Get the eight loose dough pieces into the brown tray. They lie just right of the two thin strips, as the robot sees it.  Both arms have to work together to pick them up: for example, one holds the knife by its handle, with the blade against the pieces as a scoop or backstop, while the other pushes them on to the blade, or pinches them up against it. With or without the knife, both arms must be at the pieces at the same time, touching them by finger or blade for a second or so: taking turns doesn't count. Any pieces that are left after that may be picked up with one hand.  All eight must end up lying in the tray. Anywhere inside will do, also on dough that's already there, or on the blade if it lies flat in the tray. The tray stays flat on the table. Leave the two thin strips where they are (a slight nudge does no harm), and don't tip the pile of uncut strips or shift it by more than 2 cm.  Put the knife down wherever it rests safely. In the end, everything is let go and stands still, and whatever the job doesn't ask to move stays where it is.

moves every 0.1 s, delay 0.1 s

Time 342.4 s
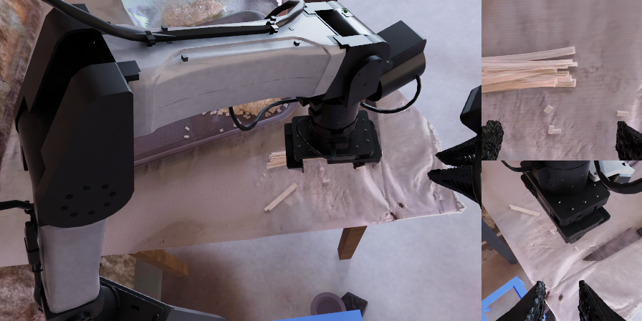C561 R541598294434562541554501584025 L514628311499600499600501500079

L511500504502500496500
L511499503502500496500
L511499503501500496500
L511500503501500496500
L511499503502500496500
L510499504502500496500
L510499504502500496500
L511500504502500496500
L511500504502500496500
L511499504502500496500
L511499503501500496500
L511499503501500496500
L511499504502500496500
L510499504502500496500
L510500504502500496500
L510500504502500496500
L510500504502500496500
L510500503501500496500
L510500503501500496500
L510500503501500496500
L513501503502500496500
L516503503502500496500
L519505503502500495500
L522505503503501495500
L518506504502500495500
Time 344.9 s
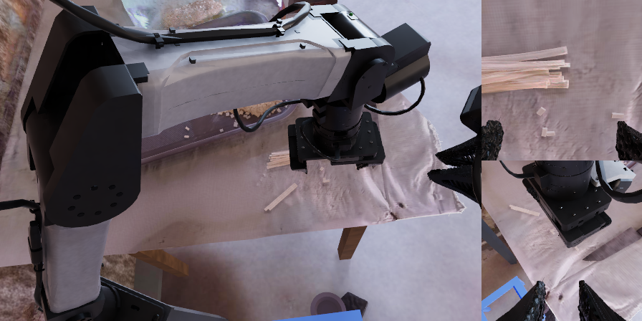C561 R541598294434562541554501584025 L516630310499600499600501500079

L516506504502500496500
L512507504501500497500
L511508504
L510508503501500498500
L510508503
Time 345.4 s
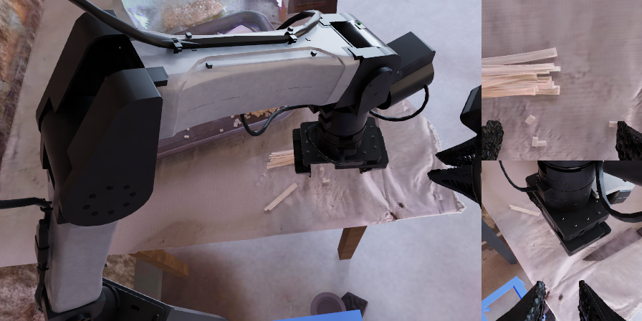C561 R541598294434562541554501584025 L516632310498600499600502500079

L509509503500500498500
L508512502
L509511502500500499495
L508511503500500499495
L508511502500500499495
L506511502501500499495
L506511502501500499495
